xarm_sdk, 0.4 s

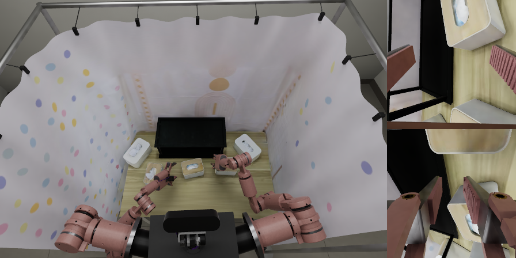R 420 -136 123, 41 20 -89, -91 18 -38, 25. L 369 98 139, 61 -47 -64, -72 2 -70, 81. Camera -85 -11 1402, 50 -1 -86, -4 -100 -1
right.set_servo_cartesian([420.5, -136.3, 123.4, -157.2, 14.5, -94.9])
right.set_gripper_position(264)
left.set_servo_cartesian([368.8, 98.0, 138.6, -132.5, -19.0, -111.4])
left.set_gripper_position(848)

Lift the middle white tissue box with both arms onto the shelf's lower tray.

right.set_servo_cartesian([402.0, -119.3, 112.7, -141.1, 8.3, -88.7])
right.set_gripper_position(248)
left.set_servo_cartesian([368.9, 98.0, 138.7, -132.4, -19.1, -111.5])
